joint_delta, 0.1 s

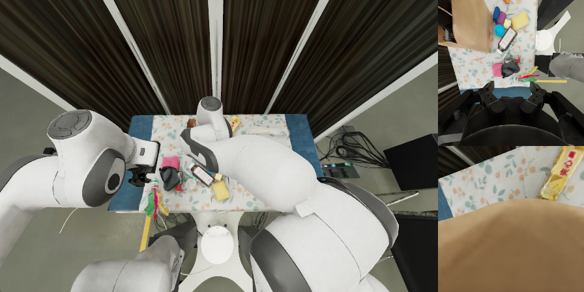R joints 26 22 6 -114 11 143 -15, 532 105 138, 2 19 -98, -12 -97 -19, 58. L joints 1 -41 1 -152 0 112 46, 333 262 313, 1 0 -100, -100 -1 -1, 85. Camera 208 -3 867, 38 3 -93, 5 -100 -1

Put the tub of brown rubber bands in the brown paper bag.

R492446499498497445502501
